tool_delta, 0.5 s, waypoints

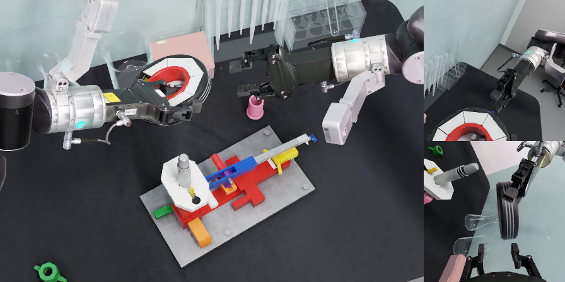R 49 802 493, -95 30 0, -29 -91 31, 41. L -41 783 447, 82 46 35, 53 -37 -76, 38. Camera 1089, 0 90 44, 100 0 0

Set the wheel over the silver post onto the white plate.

R501524533498500492501 L500500500500500500462
